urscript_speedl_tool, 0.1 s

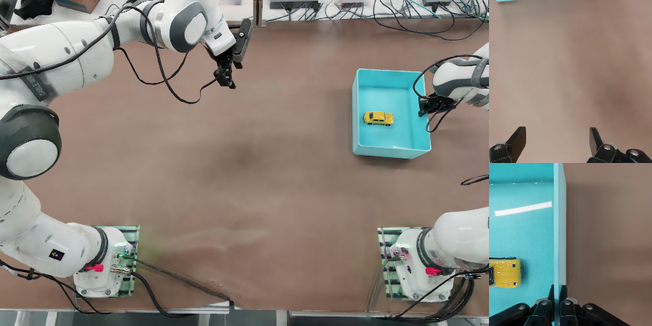R 619 958 530, -10 99 1, 99 10 -11, 5. L -50 782 571, 30 95 -8, -25 -1 -97, 70. Camera 1048, -3 94 34, 100 3 0

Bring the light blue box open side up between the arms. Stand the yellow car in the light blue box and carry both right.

speedl(in_tool([0.004, 0.013, 0.023, 0.00, 0.00, 0.00]), a=5) # right
rq_move(255) # right
speedl(in_tool([0.004, -0.002, 0.000, 0.00, 0.00, 0.00]), a=5) # left
rq_move(45) # left
